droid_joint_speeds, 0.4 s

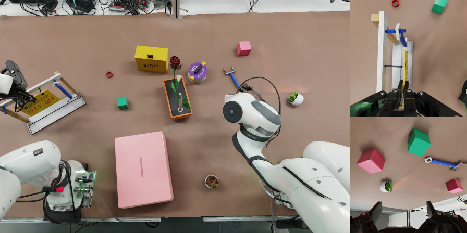R joints -18 -51 78 -159 1 135 -79, 325 -354 201, 47 -56 -68, 77 64 0, 85. L joints 24 -37 2 -165 -13 131 90, 308 645 221, 12 -14 -98, -82 -57 -2, 4. Camera -77 22 1045, 34 0 -94, -1 -100 0

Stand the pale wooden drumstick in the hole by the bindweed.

[-0.52, 0.05, 0.20, 0.04, 0.02, 0.03, 0.13, 0.01, 0.04, 0.00, -0.05, 0.00, -0.03, -0.01, 0.03, 1.00]
